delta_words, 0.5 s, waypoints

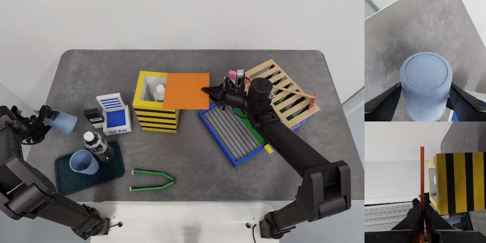R 73 624 414, -91 11 41, 9 99 -7, 4. L -501 770 375, 12 75 65, 63 -56 53, 67. Camera 893, 0 90 43, 100 0 0

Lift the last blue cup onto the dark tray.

R left 58 down 22 away 31 tipaway 3 cw 2 tipleft 5 close 4 L left 2 down 12 near 8 tipnear 8 ccw 9 tipright 12 close 5
